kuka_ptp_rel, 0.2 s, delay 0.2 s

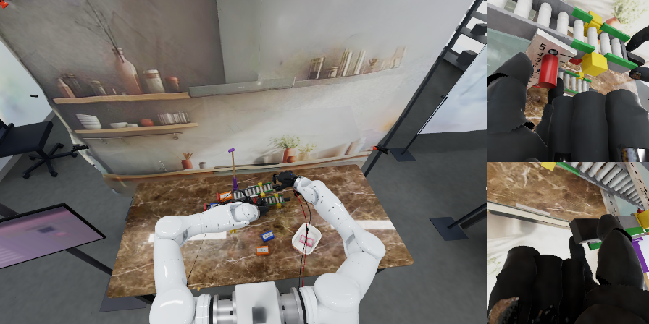R joints -36 -42 30 -74 -17 -15 14, 600 -182 235, -5 73 -68, -100 -8 0, 33, tips 5 -120 209, 13 -165 193, -24 -127 100, -12 -129 91, 9 -120 82. L joints 12 -71 13 -88 113 -32 -6, 533 -58 189, 84 24 -48, 5 -92 -39, 36, tips -29 120 204, -16 160 196, -28 125 101, -16 122 93, 2 118 86. Camera -85 28 1237, 66 -3 -75, -7 -100 -2

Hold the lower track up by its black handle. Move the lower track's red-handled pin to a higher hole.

R: PTP_REL {A1 0.92, A2 1.17, A3 0.60, A4 -0.72, A5 1.09, A6 -0.38, A7 1.45}
R: GRIP(36.4)
L: PTP_REL {A1 0.38, A2 1.13, A3 -0.62, A4 -3.97, A5 -1.10, A6 -1.58, A7 -3.01}
L: GRIP(38.1)
